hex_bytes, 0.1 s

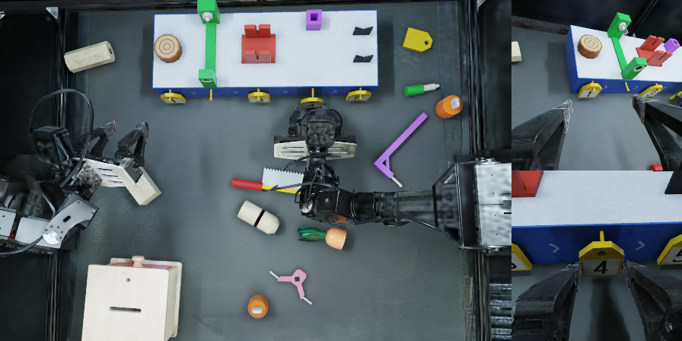R 62 824 192, -1 41 91, 100 1 0, 41. L -263 700 135, 30 46 83, 92 -37 -12, 61. Camera 868, -6 99 8, 100 6 0

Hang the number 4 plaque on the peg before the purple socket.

80880B8197F67FB7FD808800800800800800800010
